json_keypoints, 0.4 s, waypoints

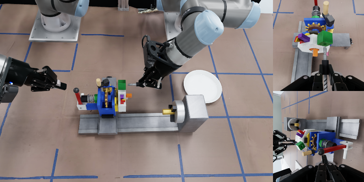R 532 -195 222, -5 78 -62, 7 -62 -78, 0. L 495 79 193, 2 -49 -87, -100 -4 0, 14. Camera 869 17 792, -49 6 -87, 2 100 5
{"right": {"points": [537.9, -288.7, 296.5, 531.5, -188.8, 229.6, 532.8, -201.2, 214.0]}, "left": {"points": [492.9, 137.6, 297.1, 478.3, 77.9, 192.6, 512.7, 79.3, 192.6]}}

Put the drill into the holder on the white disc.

{"right": {"points": [537.3, -292.6, 287.4, 532.0, -191.2, 222.5, 533.1, -203.9, 205.9]}, "left": {"points": [492.7, 138.1, 297.5, 485.2, 78.6, 193.1, 505.5, 79.5, 193.1]}}
